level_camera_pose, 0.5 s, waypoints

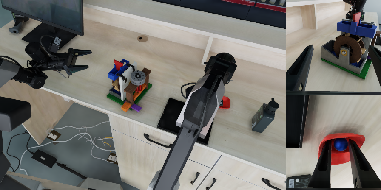R 297 686 529, 27 94 21, 2 -22 98, 22. L -208 566 634, 99 -17 -1, -1 -1 -100, 80. Camera 704, 1 78 63, 100 -2 0
R574671382527594521502478598022 L448642409599483499499499400080

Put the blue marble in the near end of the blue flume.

R575671382527594521502478597006 L448641409599483499499499400080
